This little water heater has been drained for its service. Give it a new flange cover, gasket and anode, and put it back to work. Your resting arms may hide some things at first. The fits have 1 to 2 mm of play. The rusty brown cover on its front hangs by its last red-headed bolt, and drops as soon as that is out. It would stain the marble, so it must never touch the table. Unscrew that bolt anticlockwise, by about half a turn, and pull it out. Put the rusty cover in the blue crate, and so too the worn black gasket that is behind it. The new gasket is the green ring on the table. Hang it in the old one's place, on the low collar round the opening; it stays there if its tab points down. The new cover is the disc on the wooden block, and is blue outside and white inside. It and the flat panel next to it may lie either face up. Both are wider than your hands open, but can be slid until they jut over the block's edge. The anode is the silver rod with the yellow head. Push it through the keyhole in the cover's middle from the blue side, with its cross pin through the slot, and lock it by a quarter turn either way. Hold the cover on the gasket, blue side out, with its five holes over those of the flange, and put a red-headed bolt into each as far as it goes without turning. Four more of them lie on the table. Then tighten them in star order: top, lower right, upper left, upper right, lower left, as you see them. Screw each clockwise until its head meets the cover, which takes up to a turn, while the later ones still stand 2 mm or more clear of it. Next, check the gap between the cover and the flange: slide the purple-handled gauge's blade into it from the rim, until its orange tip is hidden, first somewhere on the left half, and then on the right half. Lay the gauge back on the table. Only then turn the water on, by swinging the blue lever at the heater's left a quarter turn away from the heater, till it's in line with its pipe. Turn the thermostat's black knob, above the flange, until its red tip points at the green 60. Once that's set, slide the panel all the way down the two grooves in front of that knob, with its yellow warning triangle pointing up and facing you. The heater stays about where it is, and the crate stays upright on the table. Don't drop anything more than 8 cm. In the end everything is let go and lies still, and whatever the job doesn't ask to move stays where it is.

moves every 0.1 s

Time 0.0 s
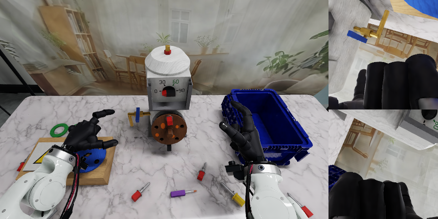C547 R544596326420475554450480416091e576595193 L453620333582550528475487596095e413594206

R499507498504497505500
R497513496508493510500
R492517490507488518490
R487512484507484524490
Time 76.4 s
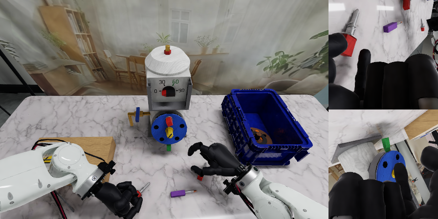C547 R525628311408538491516516403031e605577221 L477647290538580547577500437027e395565246

R508510498524492479500
R508509499524492479500
R507509497522491478500
R507509497521491477500
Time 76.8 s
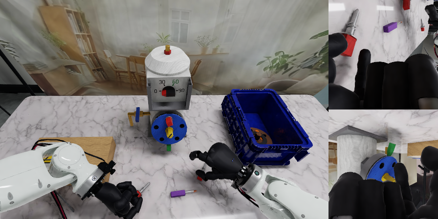C547 R528632310427568499538539416031e607574223 L477647290538580547577500437027e395565246

R505508497521491477500
R504508497521491476500
R503508496520491476500
R502507496519491475500
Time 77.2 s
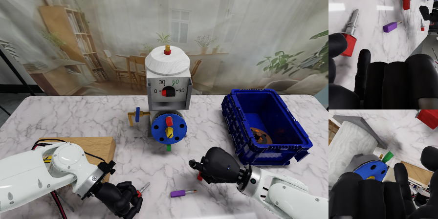C547 R531637309456588516564543436031e610570224 L477647290538580547577500437027e395565246

R501508495518492474500
R500508496518493474500e505495496
R499509495517495474500e503498496 Le499496503
R499509495517497474500 Le499495503
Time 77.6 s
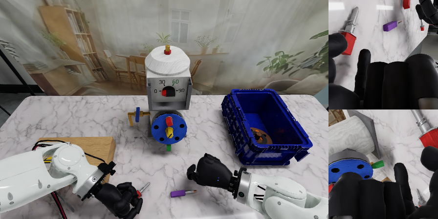C547 R533641308493592538583527452031e612568223 L478647289539580546577499437028e395565246

R500510496515498474500 L499500503
R501511498514500475500 L500499503
R501510500508500487500 L500499503
R499510499 L500499503
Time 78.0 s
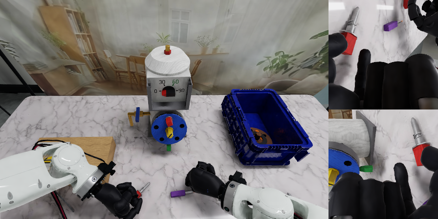C547 R534646308516584552589511455031e611569223 L477648289538580546577500437028e395564247

R503506501 L500499503
L500499502
L500499502
L500499503
L500499503
L500499503
L500499503
L500500503
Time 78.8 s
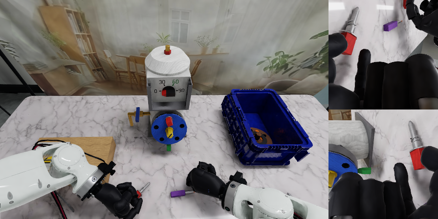C547 R535647308516584552589511455031e611569224 L477647289538580546577500437028e395564247

L500500503
hold
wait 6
L497510499500502500500
L494521498500504500500
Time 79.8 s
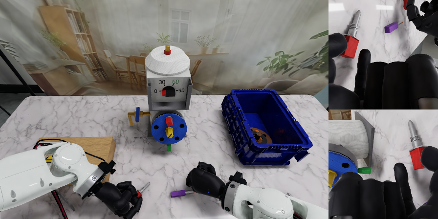C547 R535647308516584552589511455031e611569224 L477649290540579547576500435028e396565248

L495520496499503501500
L499512496
L501504497500501500471
L500503497500500500471
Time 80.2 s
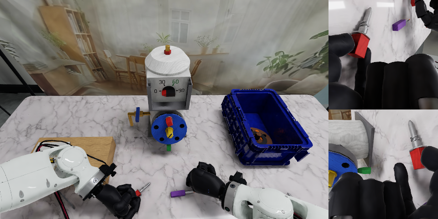C547 R535647308516584552589511455031e611569224 L476653290540579546575500434016e398567248

L500501498500500500489
L500500498500500500489
L499491497500500500489
L498483496
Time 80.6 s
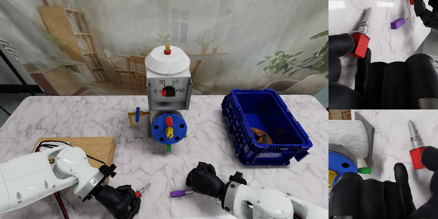C547 R535647308516584552589511455031e611569224 L476651289540579546575500434016e396566247

L501471498499493494490e482486491
L505463499497486488490e477486483
L514461501495480486490
L525460505494476484490
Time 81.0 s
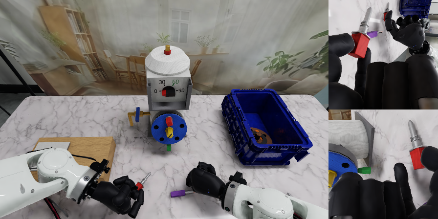C547 R535647308516584552589511455031e611569224 L481636291542574552587483455016e390562242

L534461510491475484490
L538464515489475485490
L537472523488475486490
L535479527486475487490
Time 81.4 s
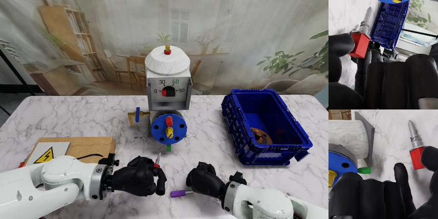C547 R534647308516584552589511455031e611569224 L495623301535575556591460496016e390565239

L523493532486478490490
L513502534486481492490
L503507524492489496490
L500505510
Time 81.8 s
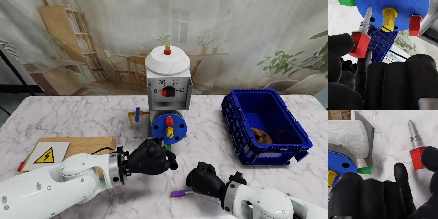C547 R534647308516584552589511455031e611569224 L500622312531580552585453522016e395571241

L498504503
L499501501
hold
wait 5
L501502501498499501490
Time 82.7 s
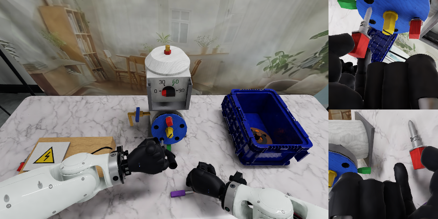C547 R534647308516584552589511455031e611569224 L500623313531580551585453522016e396571241

L501503502498498501490
L500502505498497501490
L499503506498496501490
L499502504
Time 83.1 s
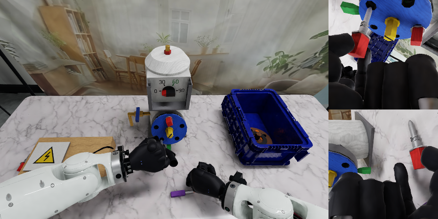C547 R534647308516584552589511455031e611569224 L500624315528582550585455527016e396571241

L500502504
L499503506
L499502506
L499501508
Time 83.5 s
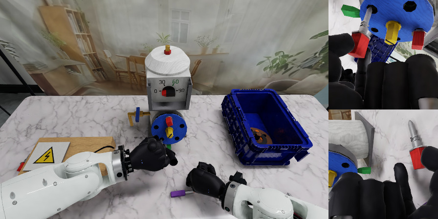C547 R534647308516584552589511455031e611569224 L499626316528582550585455528016e397572242

L499501509
L499501507
L499501507
L499501508
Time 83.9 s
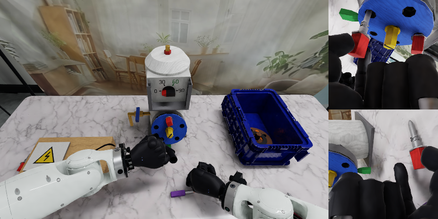C547 R534647308516584552589511455031e611569224 L499626318528582550585455527016e399572243

L499501507
L499501507
L498502508
L498502508
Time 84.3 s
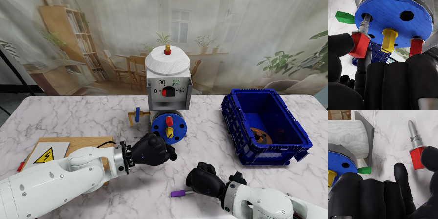C547 R534647308516584552589511455031e611569224 L500627320528582550585454527016e400573244

L498503508
L498503508
L498503506
L498503507
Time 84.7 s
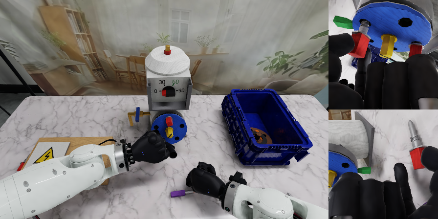C547 R534647308516584552589511455031e611569224 L499627323528582550585454527016e401573245

L500500500
L500500500
hold
hold
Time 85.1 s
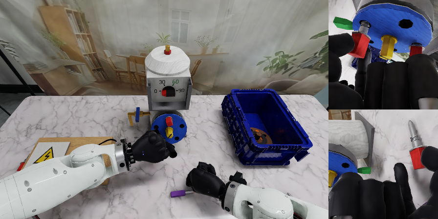C547 R534647308516584552589511455031e611569224 L499628323528582550585455528015e401573245

hold
L499501503
L499502506
L499502507
L499502506
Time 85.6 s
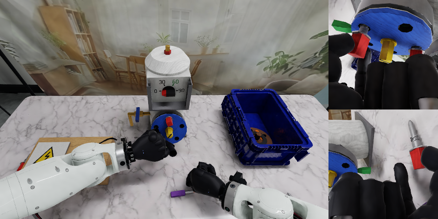C547 R534647308516584552589511455031e611569224 L499628325528582550585455527015e402573246

L499502506
L499502506
L499502505
L500500500
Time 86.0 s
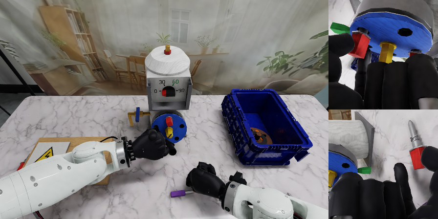C547 R534647308516584552589511455031e611569224 L499629326528582550585454527015e403574247

hold
hold
hold
hold
R500509498 L500500500500501500520
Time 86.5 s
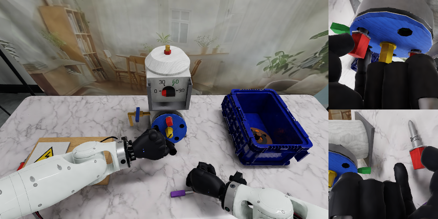C547 R534647308516584553589511455031e611569224 L499629326528582550585455527016e403574247

R500518496 L500500500500501499520
R502518496 L500500499500501500512
R502511499 L500499499
R501503501500500499467 L500498490
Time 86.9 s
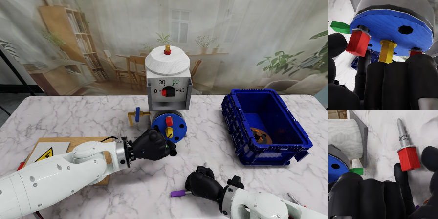C547 R534652307516584552589511455023e609572224 L500628325528582550585455526028e402574246

R501501500500500499467 L499497481499500500500
R501499501500500499489 L489498474497493492500
R501498501501500500489 L478498474497487485500
R501486503501500500489 L462502478494481483500
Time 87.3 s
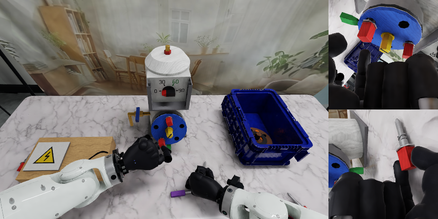C547 R534651307516583553589511456014e610571224 L493626317533579552573444539028e396574237

R502476504501500500490 L453499483492477480500
R492455504500493504490 L446498488491475480500
R483442501499485508490 L444499489491474482500
R470441506499483510490 L441497492490474483500
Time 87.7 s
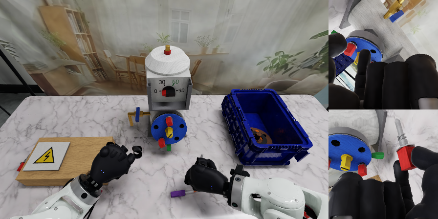C547 R529634306502586552593517468014e613565225 L471624313536575555533434567028e389573222

R461450507497483510490 L440497492489475483500
R460466517495480513490 L438497495489475484500
R467481528494478514490 L439497496489475484500e490490470
R488496525497489507490 L439497498489476485500e491489472
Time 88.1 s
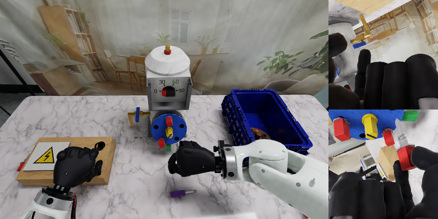C547 R513622312473587541594533494014e608567235 L445623312534576556489444582028e383568210

R500502513499498501490 L437497499489476484500
R502504501 L436497501489476485500
L437498501489476485500
L437499502489477484500
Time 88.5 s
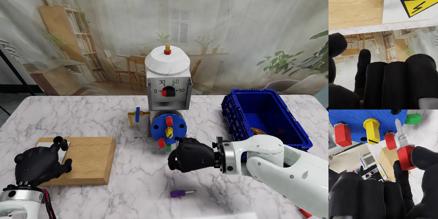C547 R513623313472587540594533495014e606568237 L422623312533577554452464580028e380563204

L437500503489477484500
L435501505489477484500
L435502506489476484500e498495492
L435506507489475483500e501502495
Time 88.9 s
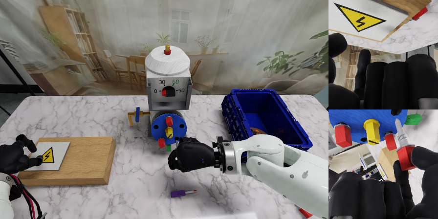C547 R513623313472587540594533495014e606568237 L393625313535578551418498558028e378558201

L435510507489474481500
L440516507489475480500
L445518509489474480500
L462529509489476481500
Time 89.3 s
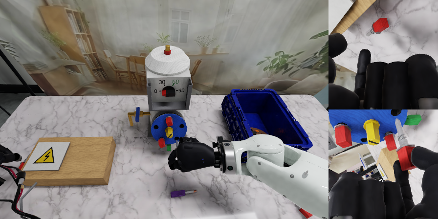C547 R513623313472587540594533495014e606568237 L370634315539577550408532522028e380562205

L476536510489478483500
L492527505493489490500
L499511503499498498500
L501504500
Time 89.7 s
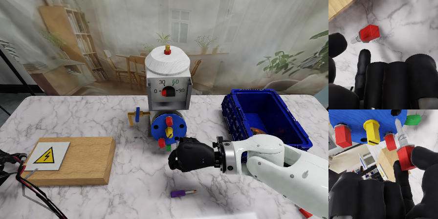C547 R513623313472587540594533495014e606568237 L367643316541576550410544507028e384568211

L501503499
hold
hold
R500501503500501500490
R500502506499502499490
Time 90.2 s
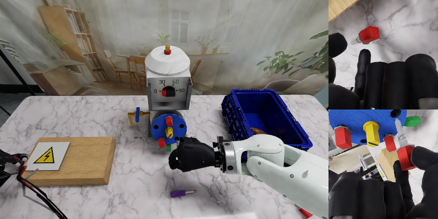C547 R514623314473587540594532494014e606568238 L367643316541576550410544507028e384569211

R500501507
R499500507
R499502508
R499502506
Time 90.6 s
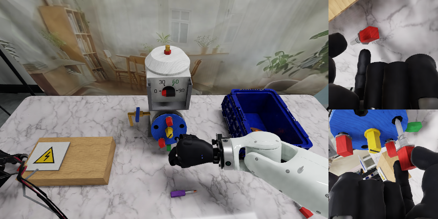C547 R514624317473588540594532493014e605568239 L367644316541576550410544507028e384569211

R499502506
R499502506
R498501505
R499502505
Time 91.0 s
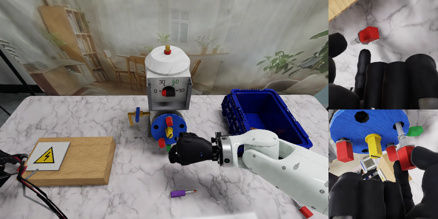C547 R514624319473588540594532493014e603569240 L367644316541576550410544507028e384569211

R498502506
R499502505
R499502505
R499502506
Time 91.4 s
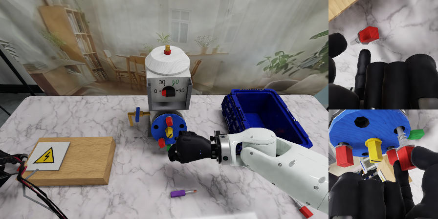C547 R514625321473588540594532493014e602569242 L367644316541576550410544507028e384569211

R499501506
R499502506
R499503507
R499502505
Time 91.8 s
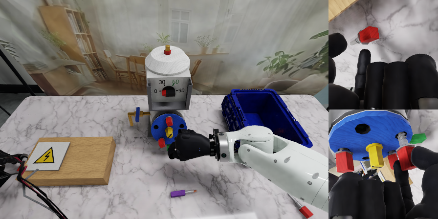C547 R513626323473588539594532493014e600570244 L367644316541576550410544507028e384569211

R500501506
R500502507
R500502507
R500502506
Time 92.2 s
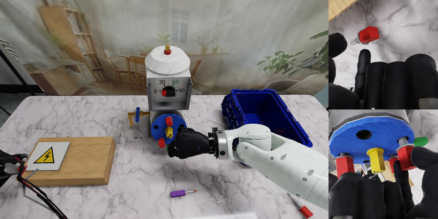C547 R513627325473588539594532493014e599570245 L367644316541576550410544507028e384569211

R500502506
R500502506
R500502506
R500501504
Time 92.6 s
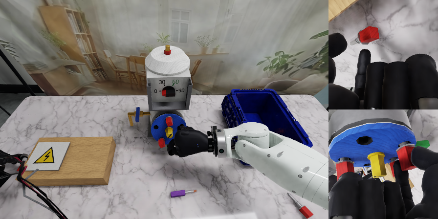C547 R513628327473588539594532493014e597571246 L367644316541576550410544507028e384569211

R500501503
hold
hold
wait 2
R500500501500501500521 L498508499
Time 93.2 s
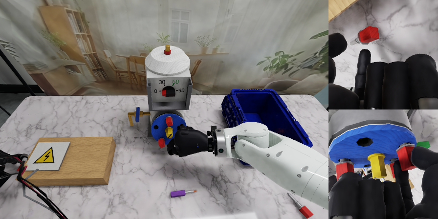C547 R513628327473588540594532493015e597571246 L367644316541576550410544507028e384569211

R500500501500501500521 L497516498500502500500
R500499500500501500512 L498519499
R499499497 L499516500500502499500
R500497487 L501511502
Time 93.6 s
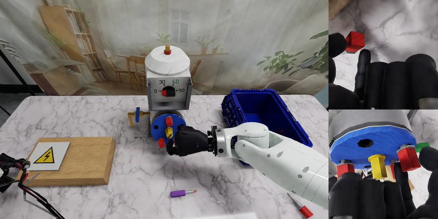C547 R513627327474588540595532492027e598571245 L366651315543576548411544509028e385571212

R500496478 L500507502
R500497473498505508500 L501503502500500500483
R500498473498512515500 L501501501500500500483
R511505474496519519500 L501501501500500500481
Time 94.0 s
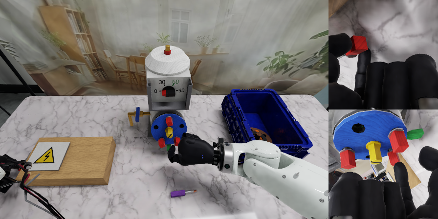C547 R515626319467584543587545479027e604572235 L366653316543576548411544509020e386571213

R517505476495523522500 L501501501500500500485
R527506478495526520500 L500500501500500500485
R532505478494526520500 L500499501500501500485
R538505478494526519500 L500489501
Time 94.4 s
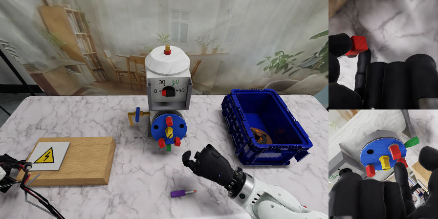C547 R525627312461577551560563451028e608574220 L366653316543576548411544510019e386571213

R542505479494527518500 L499479500
R546504479493527518500 L497474501
R548504479493527518500 L497476500e488481496
R552504480494528518500 L498479499e489482497
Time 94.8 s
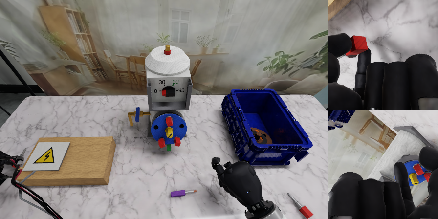C547 R548628305465571561510568427028e610573204 L365643316543576548411544510019e382566211

R554504480494528518500 L497481498500500500490
R557505480494527517500 L499489499
R558505480494527516500e492498462 L499495500
R559505481494527516500e489498461
